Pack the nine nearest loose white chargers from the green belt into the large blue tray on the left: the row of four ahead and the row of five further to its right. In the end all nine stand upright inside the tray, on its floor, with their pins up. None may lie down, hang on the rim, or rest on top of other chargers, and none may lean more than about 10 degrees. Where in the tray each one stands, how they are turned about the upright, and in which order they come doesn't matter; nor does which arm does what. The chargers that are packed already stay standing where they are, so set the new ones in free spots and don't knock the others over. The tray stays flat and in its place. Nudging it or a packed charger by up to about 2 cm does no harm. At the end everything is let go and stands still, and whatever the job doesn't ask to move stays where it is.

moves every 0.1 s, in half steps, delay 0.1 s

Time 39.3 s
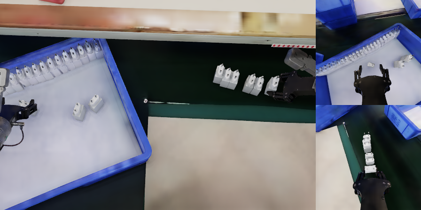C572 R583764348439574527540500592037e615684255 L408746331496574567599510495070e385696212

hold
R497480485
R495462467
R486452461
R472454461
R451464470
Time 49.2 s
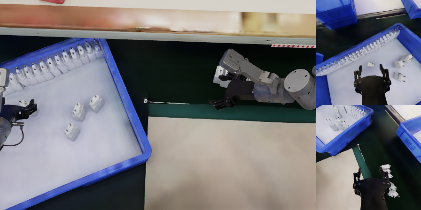C572 R542751341439574528541500591070e618678254 L408746331496574567599510495070e385696212

R571506520
R574508517
R577506521
R574504520
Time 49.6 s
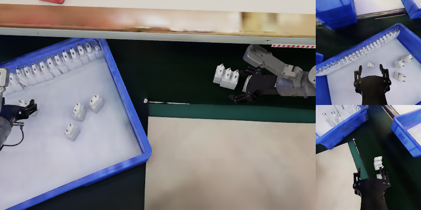C572 R556752345439574527541501591070e618679253 L408746331496574567599510495070e385696212

R545502513
R537502511
R537504509500496500500
R541504511
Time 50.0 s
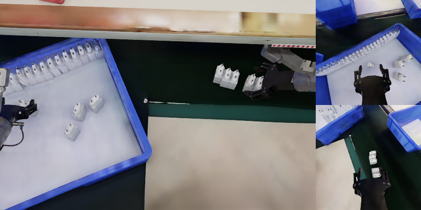C572 R566752348439574527541500591070e618678254 L408746331496574567599510495070e385696212

R527502508
R522502507
R521502505
R519504504
